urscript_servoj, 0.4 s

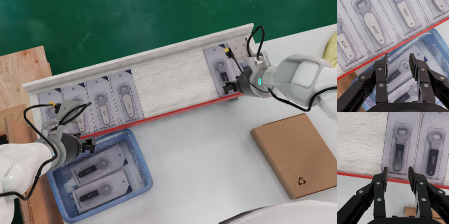R joints -70 57 86 78 -107 -67 128, 551 -204 166, 37 6 -93, 15 -99 0, 34. L joints 71 -45 -90 -80 94 64 -96, 505 228 168, 30 -20 -93, -47 -88 4, 34. Camera 226 73 1201, 27 -7 -96, -27 -96 0
servoj([-1.2270, 1.0020, 1.5008, 1.3582, -1.8633, -1.1712, 2.2350]) # right
rq_move(167) # right
servoj([1.2336, -0.7821, -1.5671, -1.3899, 1.6417, 1.1202, -1.6795]) # left
rq_move(167) # left

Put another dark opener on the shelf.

servoj([-1.2161, 0.9981, 1.5099, 1.3411, -1.8334, -1.1778, 2.2098]) # right
rq_move(165) # right
servoj([1.3046, -0.6177, -1.6153, -1.3915, 1.4662, 1.1110, -1.1743]) # left
rq_move(165) # left
